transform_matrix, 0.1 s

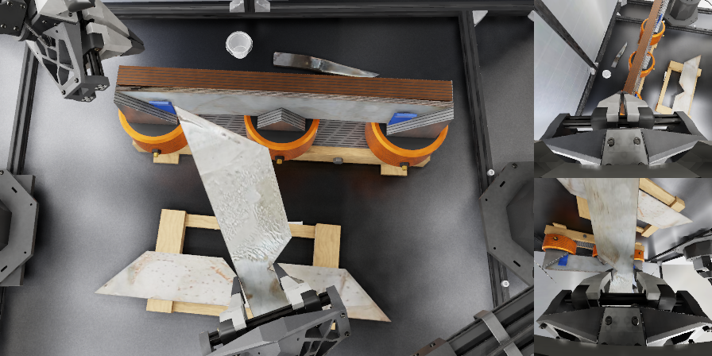R -98 -6 226, 70 23 -68, -32 95 0, 43. L 197 149 264, 23 -62 -75, -96 -27 -8, 0. Camera -129 -23 805, 26 1 -97, -1 -100 -1
right matrix: -0.644 -0.316 0.697 -0.098 -0.214 0.949 0.232 -0.006 -0.734 0.000 -0.679 0.226; gripper: 0.043
left matrix: 0.155 -0.960 0.234 0.197 -0.741 -0.270 -0.615 0.149 0.654 -0.078 -0.753 0.264; gripper: 0.000

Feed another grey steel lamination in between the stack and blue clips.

right matrix: -0.629 -0.219 0.746 -0.090 0.000 0.960 0.281 -0.010 -0.778 0.177 -0.603 0.253; gripper: 0.030
left matrix: 0.156 -0.960 0.234 0.197 -0.741 -0.270 -0.615 0.149 0.653 -0.078 -0.753 0.264
